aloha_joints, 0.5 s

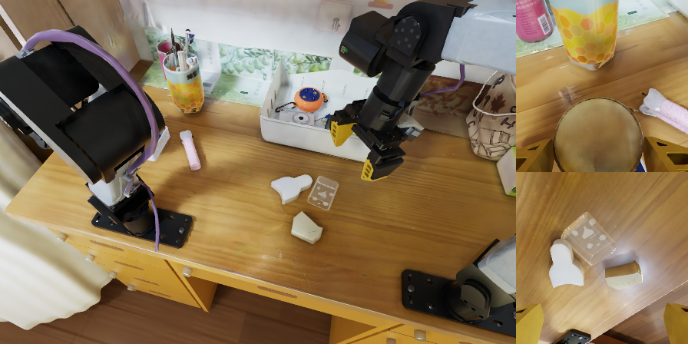R joints 50 92 80 -77 -11 101, 159 -71 151, -13 13 -98, -78 -63 2, 75. L joints 68 61 28 -52 58 85, 184 394 101, 80 -27 -53, -33 -94 -2, 54. Camera -198 20 560, 56 13 -82, 25 -97 1
[1.185, 1.064, 0.496, -0.906, 1.004, 1.480, 0.58, 0.874, 1.606, 1.403, -1.352, -0.190, 1.767, 0.80]

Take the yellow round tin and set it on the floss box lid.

[1.241, 1.194, 0.429, -0.854, 1.074, 1.620, 0.15, 0.874, 1.601, 1.399, -1.348, -0.188, 1.763, 0.81]
